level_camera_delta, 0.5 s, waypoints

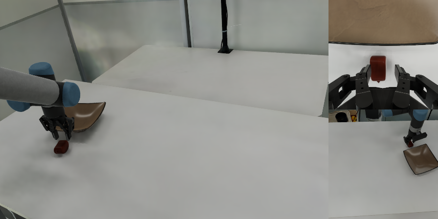R -503 652 928, -8 100 0, 98 8 -20, 44. Camera 722, -8 53 84, 99 15 0

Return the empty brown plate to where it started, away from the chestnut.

R594413577512501556487
